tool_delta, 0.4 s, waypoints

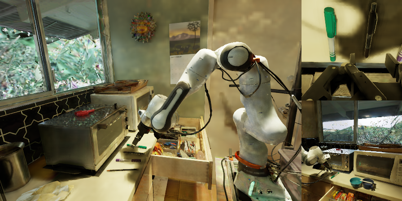R -115 453 814, -50 85 15, -26 2 -97, 53. Camera 517, -1 23 97, 100 4 0

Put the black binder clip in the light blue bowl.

R424482374524506549501
